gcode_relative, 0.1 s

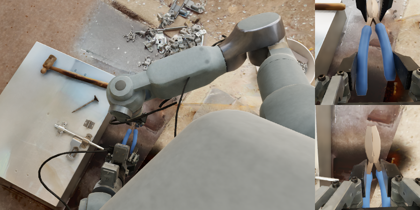R 335 -108 195, -1 1 -100, -85 -53 0, 21. L 301 -54 187, 40 -62 -67, -84 -55 0, 47. Camera 88 17 1200, 23 -22 -95, -68 -73 0

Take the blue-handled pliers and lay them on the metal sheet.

T1 G91 G1 X1.0 Y-0.1 Z0.1 A0.0 B-0.5 C0.0 S47.6
T2 G91 G1 X0.1 Y0.6 Z-0.4 A0.3 B0.1 C0.1 S2.1
